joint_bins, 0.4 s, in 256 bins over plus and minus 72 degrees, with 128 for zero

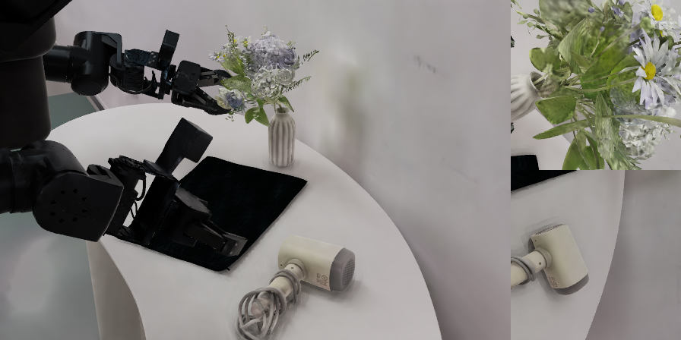R joints 57 -9 -2 -143 -6 29 3, 256 -217 156, 81 14 -57, 15 -99 -3, 107. L joints 19 33 -6 -101 -4 -6 -14, 451 243 163, 86 -44 -26, -51 -72 -47, 60. Camera -63 -1020 736, 36 80 -48, 91 -41 0

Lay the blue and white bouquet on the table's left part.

128 128 128 128 128 128 128 255 113 119 122 154 127 103 133 145
